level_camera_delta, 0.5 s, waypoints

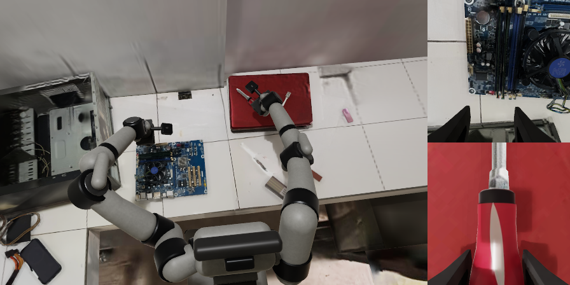R 191 1194 679, -19 92 34, 73 -10 68, 42. L -279 1120 476, 0 100 0, 12 0 -99, 35. Camera 1291, -1 92 38, 100 1 0

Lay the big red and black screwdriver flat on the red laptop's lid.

R492510506500498501458 L500500500500500500501
